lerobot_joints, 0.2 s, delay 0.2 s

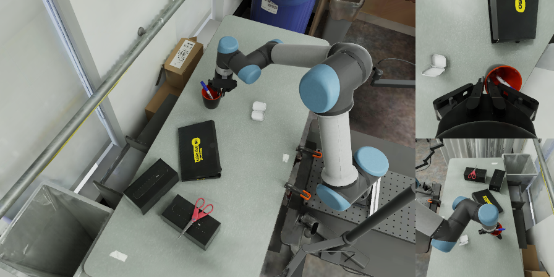R joints -212 -61 96 -126 -87 -140, 618 -210 115, 5 2 -100, 94 32 5, 6. Camera 355 701 1291, 17 -49 -86, -94 -34 0
{"j1.pos": -211.6, "j2.pos": -61.1, "j3.pos": 95.7, "j4.pos": -126.4, "j5.pos": -87.4, "j6.pos": -140.4, "grip.pos": 7}

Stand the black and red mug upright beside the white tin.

{"j1.pos": -222.3, "j2.pos": -67.3, "j3.pos": 104.7, "j4.pos": -129.6, "j5.pos": -87.8, "j6.pos": -127.9, "grip.pos": 0}
